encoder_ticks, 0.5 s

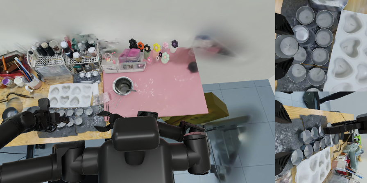R joints -16 -24 65 -127 -21 43 6, 242 221 58, 18 87 -45, 98 -19 1, 67. L joints -21 126 -51 -132 133 33 24, 244 432 71, 10 1 -99, 16 -99 0, 52. Camera -24 -9 1160, 38 -2 -93, -6 -100 0
1864,1772,2784,607,1810,2534,2121,67,1808,3477,1470,541,3564,2419,2317,52

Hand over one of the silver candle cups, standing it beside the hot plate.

1878,1747,2788,599,1815,2515,2124,67,1825,3530,1313,747,3697,2379,2216,47
